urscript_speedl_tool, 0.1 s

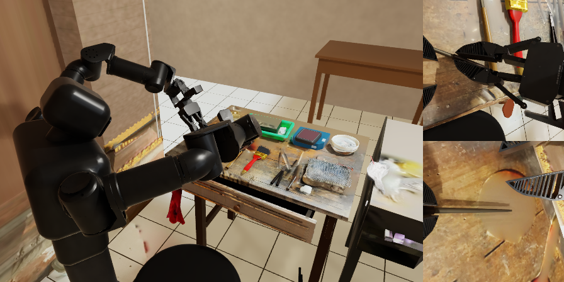R 33 736 1087, -35 75 56, 85 1 52, 9. L -39 670 1127, 50 74 -45, -67 0 -74, 24. Camera 765, 0 53 85, 100 0 0

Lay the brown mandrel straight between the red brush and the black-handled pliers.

speedl(in_tool([-0.037, 0.080, -0.201, -0.42, -0.08, 0.50]), a=5) # right
rq_move(255) # right
speedl(in_tool([0.000, 0.000, 0.000, 0.00, 0.00, 0.00]), a=5) # left
rq_move(189) # left
